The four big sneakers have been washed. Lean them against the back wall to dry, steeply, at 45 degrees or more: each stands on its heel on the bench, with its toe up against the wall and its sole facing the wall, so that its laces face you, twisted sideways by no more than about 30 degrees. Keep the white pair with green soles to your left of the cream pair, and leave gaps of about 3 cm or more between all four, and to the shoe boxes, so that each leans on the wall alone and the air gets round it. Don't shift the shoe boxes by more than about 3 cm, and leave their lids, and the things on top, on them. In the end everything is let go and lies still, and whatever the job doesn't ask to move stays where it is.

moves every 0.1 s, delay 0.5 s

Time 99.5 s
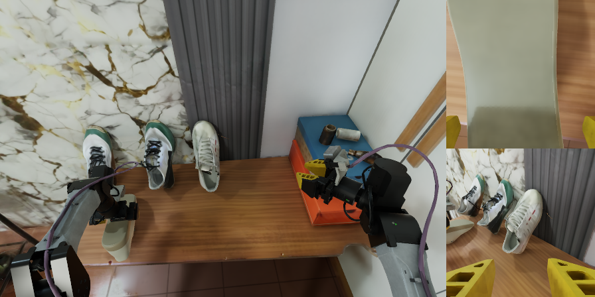C546 R551621346426517565566501575041 L403696345493598517598503519094

L501479499505498498500
L501479500506499499500
L500480501506499499500
L500480501506500499500
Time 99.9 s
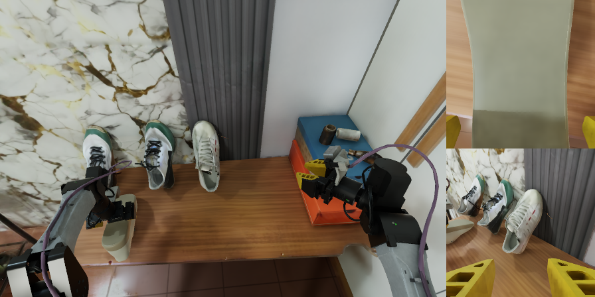C546 R551621346426517565566501575041 L401695343496599516596499528094

L500482501505500500500
L500489501
L500497500
L500502499
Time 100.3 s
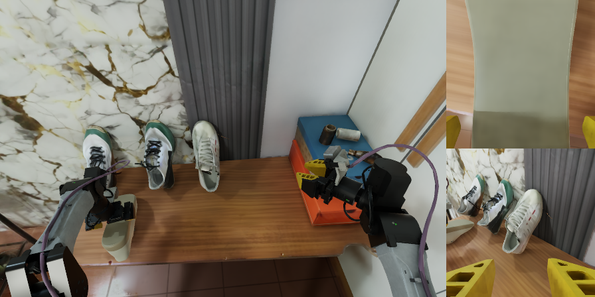C546 R551621346426517565566501575041 L402695342497599515595498530094

L500503500
L500503500
L500503500
L500503500
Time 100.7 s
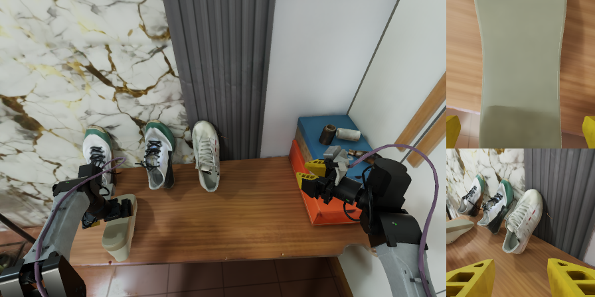C546 R551621346426517565566501575041 L401689343497598521595496531094

L500503500
L500503500
L500503500
L500502500
L499517503499500499500
L499530505
L499532505
L499533507499501498500
L498528510
L498525510
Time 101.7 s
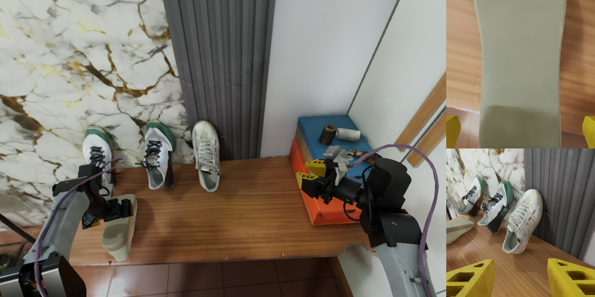C546 R551621346426517565566501575041 L402689342497598520595496531094

L499524508
L499520507
L500518506
L500514504
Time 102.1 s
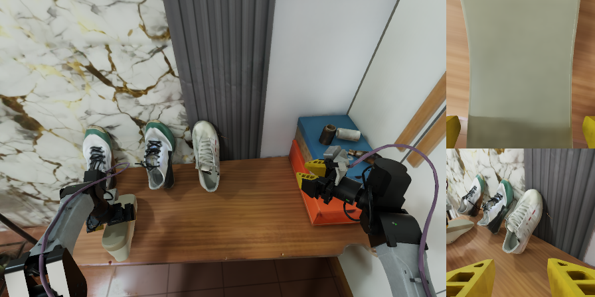C546 R551621346426517565566501575041 L402698343499598518595496531094

L500513503
L501513502
L501514502
L501511501500500500500
